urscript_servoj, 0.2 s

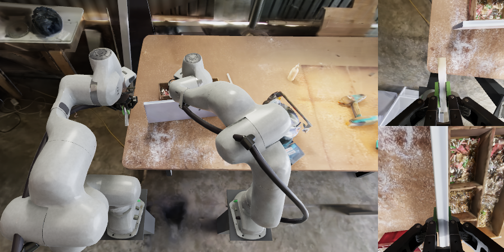R joints 71 17 -42 -119 15 133 -77, 506 -10 177, 3 2 -100, 99 14 3, 16. L joints -1 -38 -3 -146 -2 107 -11, 345 277 345, 0 0 -100, 16 -99 0, 13. Camera -186 10 1229, 46 -1 -89, 1 -100 2
servoj([1.2381, 0.3018, -0.7376, -2.0805, 0.2634, 2.3190, -1.3477]) # right
rq_move(207) # right
servoj([-0.0231, -0.6712, -0.0501, -2.5443, -0.0401, 1.8666, -0.1888]) # left
rq_move(216) # left

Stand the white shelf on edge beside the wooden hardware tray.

servoj([1.2304, 0.3300, -0.7336, -2.0647, 0.2697, 2.3233, -1.3497]) # right
rq_move(255) # right
rq_move(255) # left
